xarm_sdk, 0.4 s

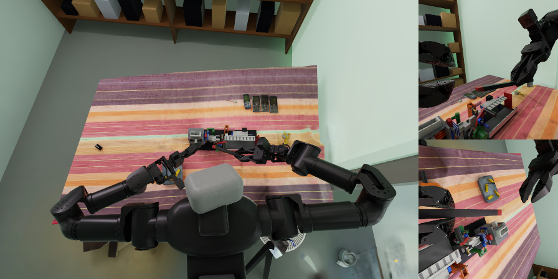R 300 -143 235, 18 76 -62, 93 -34 -14, 16. L 342 50 306, 54 -80 -26, -10 24 -97, 23. Camera 66 0 1286, 30 0 -96, -5 -100 -2
right.set_servo_cartesian([299.9, -143.1, 235.1, -167.3, -50.3, 60.0])
right.set_gripper_position(146)
left.set_servo_cartesian([342.3, 49.6, 306.0, -104.8, 2.9, -146.8])
left.set_gripper_position(211)

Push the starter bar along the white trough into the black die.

right.set_servo_cartesian([312.6, -123.2, 244.7, -166.5, -51.1, 58.6])
right.set_gripper_position(0)
left.set_servo_cartesian([342.1, 49.6, 305.8, -104.9, 2.9, -146.8])
left.set_gripper_position(219)
